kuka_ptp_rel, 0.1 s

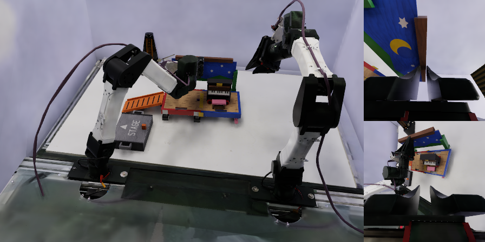R joints 5 75 81 -49 -31 19, 313 -180 283, 58 56 -59, 19 -80 -57, 28. L joints -40 114 65 47 -44 -92, 482 17 202, 100 7 -3, 3 -1 100, 16. Camera -714 -79 863, 77 11 -63, 14 -99 0

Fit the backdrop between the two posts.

R: GRIP(28.2)
L: PTP_REL {A1 0.01, A2 0.44, A3 -0.26, A4 0.69, A5 0.01, A6 0.00}
L: GRIP(0.0)
